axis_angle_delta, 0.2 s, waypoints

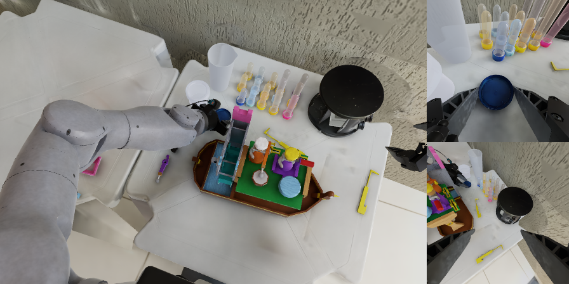R 498 -302 290, 45 42 -79, 81 -57 16, 82. L 549 145 8, 64 -27 -72, -37 -93 3, 60. Camera 100 12 897, 37 13 -92, 34 -94 0

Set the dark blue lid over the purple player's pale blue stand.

right rotation: 0.24 -0.63 0.74 0.1; gripper: 8.3
left position: -0.2 0.0 -0.1; gripper: 1.8
